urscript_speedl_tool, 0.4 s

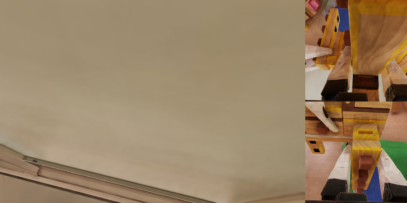R 22 766 336, 98 17 -7, -10 15 -98, 31. L 94 743 369, -2 98 -21, 99 0 -11, 31. Camera 952, 0 89 46, 100 0 0

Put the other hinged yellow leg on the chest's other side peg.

speedl(in_tool([0.002, 0.000, 0.012, 0.00, 0.00, 0.00]), a=5) # right
rq_move(255) # right
speedl(in_tool([0.000, 0.000, 0.000, 0.00, 0.00, 0.00]), a=5) # left
rq_move(255) # left
